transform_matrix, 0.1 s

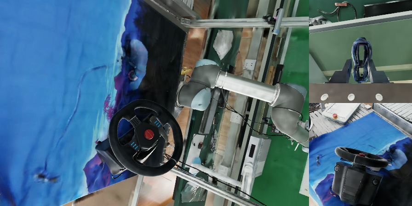R -724 90 359, -28 4 -96, -15 -99 0, 29. Camera 989 -45 577, -81 10 -58, -59 -18 79
matrix: 0.947 -0.151 -0.282 -0.724 -0.146 -0.988 0.040 0.090 -0.285 0.004 -0.959 0.359; gripper: 0.029

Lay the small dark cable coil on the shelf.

matrix: 0.952 -0.152 -0.266 -0.757 -0.147 -0.988 0.039 0.083 -0.269 0.002 -0.963 0.323; gripper: 0.000
